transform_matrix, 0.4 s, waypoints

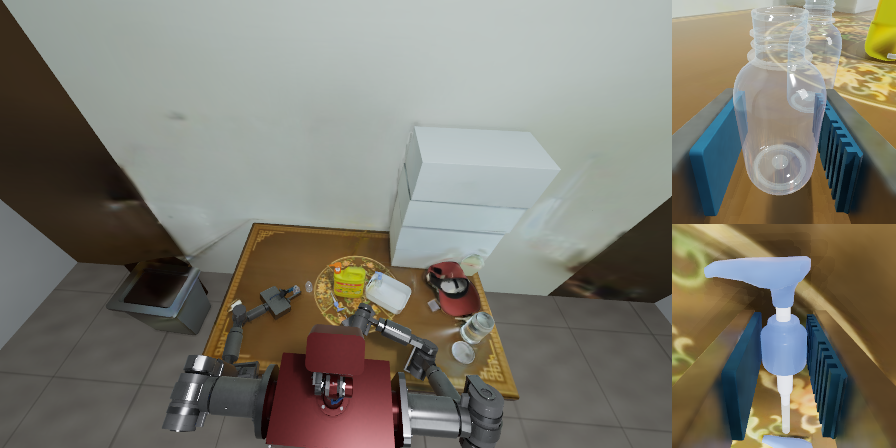R 377 -64 16, 15 10 -98, -57 82 0, 21. L 530 228 32, 69 -69 -24, -71 -71 0, 32. Camera -114 -7 1245, 68 4 -73, 8 -100 1
right matrix: -0.806 -0.573 0.147 0.377 -0.565 0.819 0.098 -0.064 -0.176 -0.004 -0.984 0.016; gripper: 0.021
left matrix: 0.173 -0.707 0.686 0.530 -0.167 -0.707 -0.687 0.228 0.971 0.004 -0.240 0.032; gripper: 0.032

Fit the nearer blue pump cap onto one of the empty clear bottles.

right matrix: -0.806 -0.573 0.147 0.377 -0.565 0.819 0.098 -0.066 -0.176 -0.004 -0.984 0.032; gripper: 0.015
left matrix: 0.175 -0.707 0.685 0.529 -0.175 -0.707 -0.685 0.225 0.969 0.000 -0.247 0.038; gripper: 0.027
